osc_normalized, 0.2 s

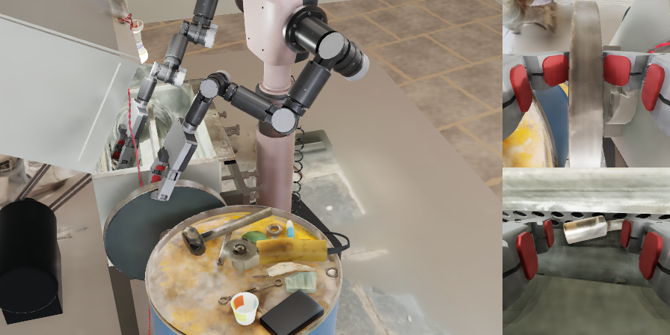R 608 -190 -116, 47 1 -88, -19 -97 -11, 98. L 620 279 81, 47 -12 -88, -24 -97 0, 12. Base. Head -10 60. Camera 1076 1782 1378, -38 -70 -61, -88 48 0

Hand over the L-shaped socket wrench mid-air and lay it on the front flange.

[-0.005, -0.021, -0.005, -0.003, -0.004, 0.000, -0.68, 0.000, 0.000, 0.000, 0.000, 0.000, 0.000, 0.79, 0.000, 0.000, 0.000, 0.000, 0.000]
